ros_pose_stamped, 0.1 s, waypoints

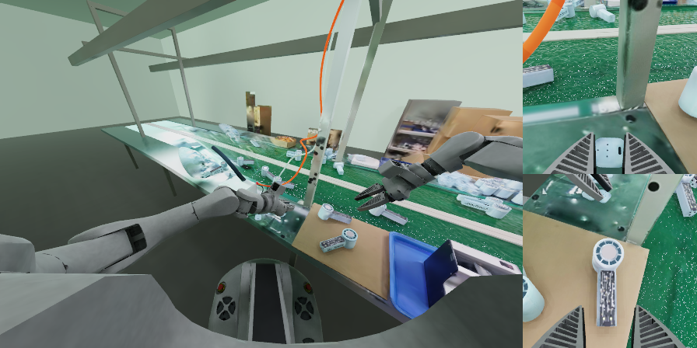R 244 -405 134, 27 47 -84, 94 -30 14, 50. L 326 -128 48, 56 -63 -54, -74 -67 0, 29. Base. Camera -238 24 557, 87 0 -50, 0 -100 1
right_pose: {position: {x: 0.2441, y: -0.4048, z: 0.1343}, orientation: {x: -0.762, y: -0.582, z: -0.261, w: 0.110}}
right_gripper: {position: 0.0500}
left_pose: {position: {x: 0.3260, y: -0.1275, z: 0.0485}, orientation: {x: 0.802, y: -0.357, z: 0.437, w: 0.196}}
left_gripper: {position: 0.0287}
base: {forward: 0.0000, left: 0.0000, turn_left: 0.000}

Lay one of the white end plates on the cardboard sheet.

right_pose: {position: {x: 0.2443, y: -0.4042, z: 0.1341}, orientation: {x: -0.765, y: -0.578, z: -0.263, w: 0.111}}
right_gripper: {position: 0.0508}
left_pose: {position: {x: 0.3218, y: -0.1337, z: 0.0484}, orientation: {x: 0.797, y: -0.369, z: 0.434, w: 0.200}}
left_gripper: {position: 0.0248}
base: {forward: -0.0005, left: 0.0003, turn_left: -0.001}
